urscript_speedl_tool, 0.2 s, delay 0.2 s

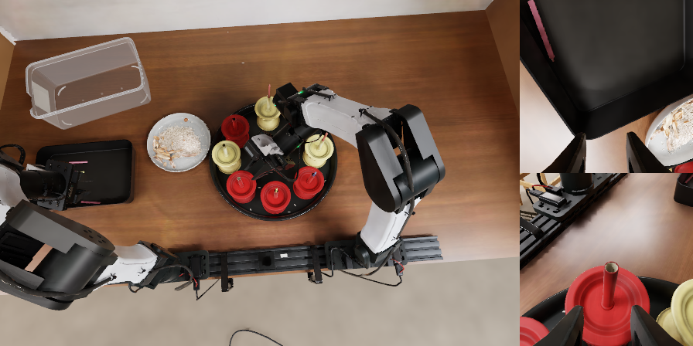R -26 687 217, -72 46 -51, -57 1 82, 31. L -431 690 182, 16 96 24, 21 -27 94, 23. Camera 812, -1 96 29, 100 1 0

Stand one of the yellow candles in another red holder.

speedl(in_tool([-0.001, 0.002, 0.000, 0.00, 0.00, 0.00]), a=5) # right
rq_move(166) # right
speedl(in_tool([0.081, -0.012, 0.068, 0.24, -0.06, -0.33]), a=5) # left
rq_move(190) # left
